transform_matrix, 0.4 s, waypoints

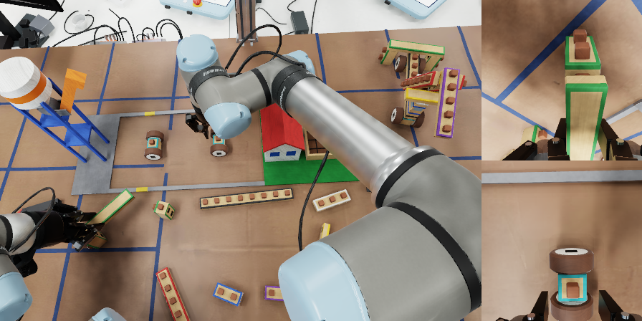R 612 86 75, 0 0 -100, 3 -100 0, 48. L 367 376 93, 31 -31 -90, 70 71 0, 31. Camera 192 -19 828, 41 5 -91, 0 -100 -5
right matrix: 1.000 0.027 -0.002 0.612 0.027 -1.000 0.003 0.086 -0.002 -0.003 -1.000 0.075; gripper: 0.048
left matrix: -0.637 0.704 0.315 0.367 0.630 0.710 -0.313 0.376 -0.444 -0.001 -0.896 0.093; gripper: 0.031

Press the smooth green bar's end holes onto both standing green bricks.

right matrix: 1.000 0.026 -0.002 0.612 0.026 -1.000 0.003 0.086 -0.002 -0.003 -1.000 0.075
left matrix: -0.637 0.704 0.315 0.367 0.630 0.710 -0.313 0.376 -0.444 -0.001 -0.896 0.091; gripper: 0.000
